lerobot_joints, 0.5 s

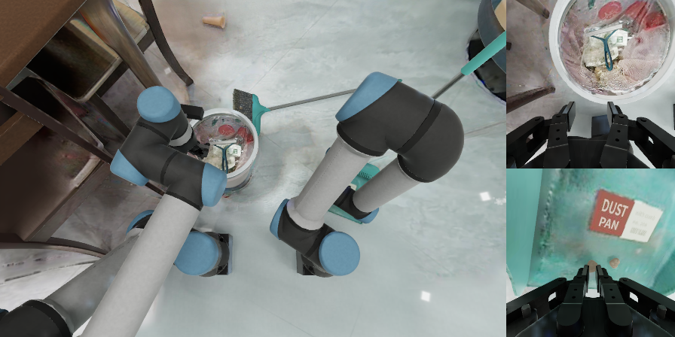R joints -215 -57 155 -180 -109 -26, 228 -292 37, -30 -19 -94, -10 -97 22, 10. L joints -204 -125 128 -94 -90 -14, 284 222 395, 2 -1 -100, -18 -98 0, 42. Camera -5 29 1139, 31 1 -95, 0 -100 -1
{"right_j1.pos": -214.6, "right_j2.pos": -56.6, "right_j3.pos": 155.2, "right_j4.pos": -180.2, "right_j5.pos": -108.7, "right_j6.pos": -25.5, "right_grip.pos": 12, "left_j1.pos": -204.0, "left_j2.pos": -125.4, "left_j3.pos": 128.4, "left_j4.pos": -94.0, "left_j5.pos": -89.8, "left_j6.pos": -13.7, "left_grip.pos": 49}

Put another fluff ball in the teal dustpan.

{"right_j1.pos": -214.7, "right_j2.pos": -57.2, "right_j3.pos": 155.3, "right_j4.pos": -179.7, "right_j5.pos": -108.7, "right_j6.pos": -25.5, "right_grip.pos": 32, "left_j1.pos": -204.0, "left_j2.pos": -125.4, "left_j3.pos": 128.4, "left_j4.pos": -94.0, "left_j5.pos": -89.8, "left_j6.pos": -13.7, "left_grip.pos": 49}
